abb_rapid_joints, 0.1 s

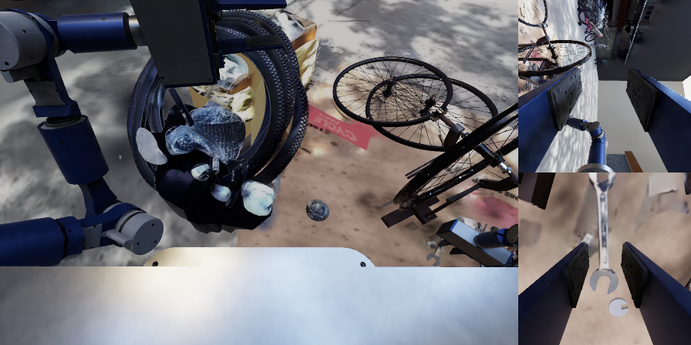R joints -109 56 117 -78 36 64 14, 363 -658 56, 18 -16 -97, -67 -74 0, 32. L joints -124 -116 103 -119 -55 89 -65, 477 -19 742, 12 -99 0, 0 0 100, 45. Torso joints 16. Base. Camera 120 2 918, 54 0 -84, 0 -100 0
T_ROB_R: MoveAbsJ [-108.6,56.0,116.5,-78.4,35.7,64.5,14.0], vmax, fine, tool0;
T_ROB_R: g_MoveTo 31.8;
T_ROB_L: MoveAbsJ [-124.0,-115.9,103.4,-118.5,-54.8,88.6,-65.3], vmax, fine, tool0;
T_ROB_L: g_MoveTo 44.7;
Set_torso [16.0];
Set_base [0.0,0.0,0.0];

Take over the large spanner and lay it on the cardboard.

T_ROB_R: MoveAbsJ [-105.7,56.0,114.8,-72.2,36.1,61.6,11.1], vmax, fine, tool0;
T_ROB_R: g_MoveTo 32.0;
T_ROB_L: g_MoveTo 44.6;
Set_base [-0.2,0.1,0.0];
